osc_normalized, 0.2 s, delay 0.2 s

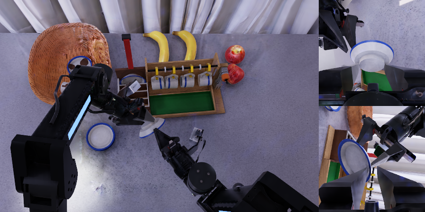R 352 -2 160, 85 51 -13, 7 12 99, 18. L 400 30 133, -26 -75 -61, 13 60 -79, 51. Camera 156 18 804, 40 -5 -92, -9 -100 1

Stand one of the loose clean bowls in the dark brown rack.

[-0.001, -0.004, -0.001, 0.005, -0.005, 0.007, 1.00, 0.000, 0.000, 0.000, 0.000, 0.000, 0.000, 0.76]
